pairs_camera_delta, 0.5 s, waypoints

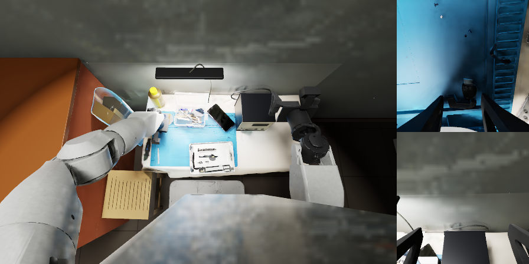R 294 -122 643, -2 -80 60, 100 -1 2, 89. L -206 -17 1102, -1 26 97, -99 -10 2, 40. Base. Head 0 75. Camera 1072, 0 -26 -97

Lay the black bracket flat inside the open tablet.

R: position x=+0 y=+0 z=+0 rotation rx=+0.1 ry=+0.1 rz=+0.0 | L: position x=+2 y=-1 z=+0 rotation rx=-0.1 ry=+0.1 rz=+0.1 grip=-15 | base forward=+0 left=+0 turn_left=+0.0
